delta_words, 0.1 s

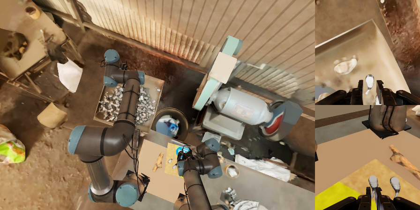R 142 1208 -133, -53 74 -41, -61 0 79, 11. L -239 1195 456, 1 100 0, 65 0 76, 27. Camera 1234, 1 98 21, 100 -1 0

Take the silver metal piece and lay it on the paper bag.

R right 0 tipaway 0 close 11 L left 3 down 8 away 5 tipaway 0 close 1
